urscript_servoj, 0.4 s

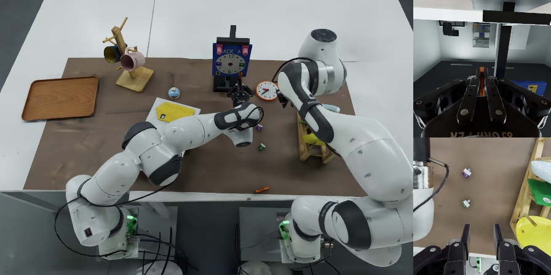R joints -4 -27 14 -126 6 100 2, 405 -312 295, 0 1 -100, 12 -99 0, 30. L joints -69 45 11 -85 108 122 39, 637 -146 137, 100 1 -2, -1 100 -4, 7. Camera -168 -4 1145, 44 1 -90, 2 -100 0
servoj([-0.0778, -0.4729, 0.2488, -2.1963, 0.1117, 1.7532, 0.0375]) # right
rq_move(168) # right
servoj([-1.2070, 0.7886, 0.1947, -1.4773, 1.8838, 2.1308, 0.6879]) # left
rq_move(233) # left

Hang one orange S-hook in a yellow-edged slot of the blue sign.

servoj([-1.1860, 0.8185, 0.1935, -1.4347, 1.8895, 2.1541, 0.6930]) # left
rq_move(255) # left
